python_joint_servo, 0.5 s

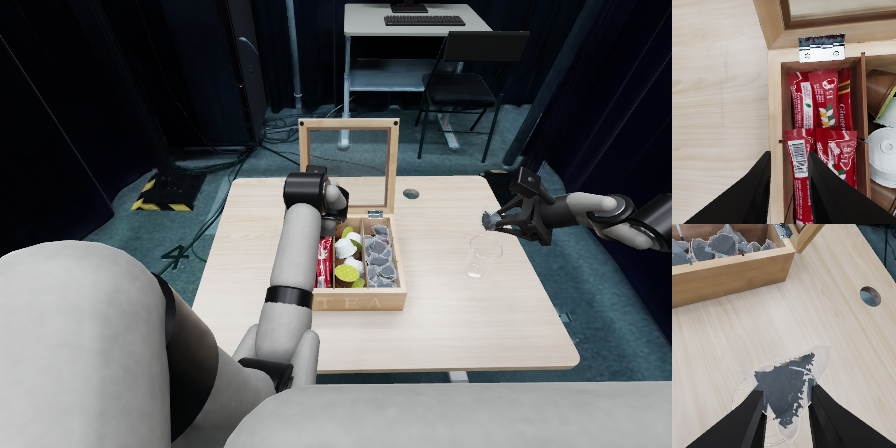R joints -8 70 -15 -105 24 2 -45, 535 -268 171, 43 62 -66, 89 -40 21, 25. L joints 1 -8 -11 -109 -1 82 17, 568 120 123, 51 12 -85, -3 -99 -16, 23. Torso joints 584. Base. Camera 64 62 653, 70 0 -72, -1 -100 0
right.servo_j([-0.133, 1.225, -0.270, -1.838, 0.412, 0.032, -0.790])
right.gripper.move(0.025)
left.servo_j([0.018, -0.134, -0.192, -1.907, -0.023, 1.430, 0.304])
left.gripper.move(0.023)
torso.move(0.584)
base.move(0.000, 0.000, 0.000)

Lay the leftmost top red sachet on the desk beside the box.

right.servo_j([-0.112, 1.225, -0.259, -1.805, 0.415, -0.008, -0.788])
right.gripper.move(0.023)
left.servo_j([0.041, -0.213, -0.206, -1.861, -0.230, 1.427, 0.212])
base.move(0.000, 0.000, -0.001)
